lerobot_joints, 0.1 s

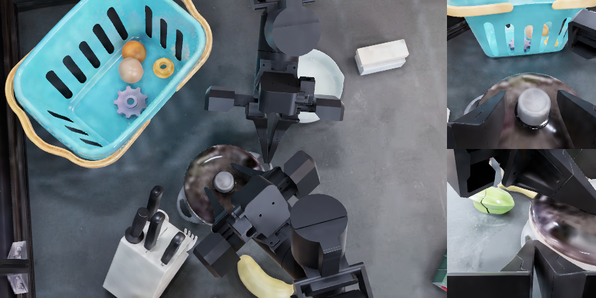R joints 19 85 14 44 12 5, 46 -116 60, 23 86 -45, 97 -25 1, 0. L joints -6 119 70 19 -25 -13, 115 -83 89, 49 -75 -45, -84 -54 -1, 44. Camera 142 27 764, -5 -22 -97, -98 18 1
{"right_j1.pos": 18.9, "right_j2.pos": 84.9, "right_j3.pos": 13.7, "right_j4.pos": 43.5, "right_j5.pos": 11.5, "right_j6.pos": 5.3, "right_grip.pos": 0, "left_j1.pos": -6.4, "left_j2.pos": 119.3, "left_j3.pos": 69.6, "left_j4.pos": 19.4, "left_j5.pos": -25.3, "left_j6.pos": -13.4, "left_grip.pos": 51}

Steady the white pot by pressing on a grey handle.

{"right_j1.pos": 18.6, "right_j2.pos": 82.3, "right_j3.pos": 14.2, "right_j4.pos": 40.6, "right_j5.pos": 10.9, "right_j6.pos": 5.0, "right_grip.pos": 0, "left_j1.pos": -6.6, "left_j2.pos": 118.0, "left_j3.pos": 69.3, "left_j4.pos": 18.6, "left_j5.pos": -25.0, "left_j6.pos": -13.2, "left_grip.pos": 51}
